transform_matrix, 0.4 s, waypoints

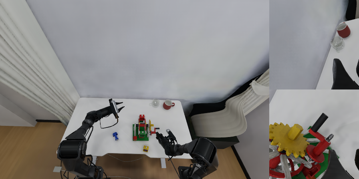R 255 -155 161, 64 12 -76, -57 -60 -57, 30. L 406 143 382, 58 -77 -27, -75 -38 -54, 24. Camera -63 62 1103, 66 -1 -75, 1 -100 2
right matrix: 0.521 -0.565 0.639 0.255 -0.792 -0.599 0.117 -0.155 0.317 -0.567 -0.760 0.161; gripper: 0.030
left matrix: -0.313 -0.751 0.582 0.406 -0.514 -0.381 -0.768 0.143 0.798 -0.540 -0.267 0.382; gripper: 0.024

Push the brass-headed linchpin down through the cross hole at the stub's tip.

right matrix: 0.820 -0.334 0.464 0.253 -0.438 -0.889 0.133 -0.190 0.368 -0.312 -0.876 0.130
left matrix: -0.314 -0.751 0.581 0.406 -0.514 -0.380 -0.769 0.143 0.798 -0.540 -0.267 0.382; gripper: 0.025
